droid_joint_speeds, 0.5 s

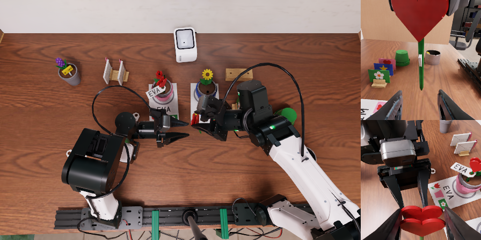R joints 22 74 58 -31 -42 -35, 267 -21 249, 21 81 -55, 97 -26 -1, 40. L joints -14 109 27 85 77 -7, 262 10 167, -2 -100 -1, -100 2 6, 34. Camera 32 51 926, 33 -3 -94, -2 -100 3

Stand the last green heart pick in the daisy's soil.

[0.00, 0.00, 0.00, 0.00, 0.00, 0.00, 1.00, -0.18, 0.05, 0.08, -0.04, -0.16, -0.01, 0.63]
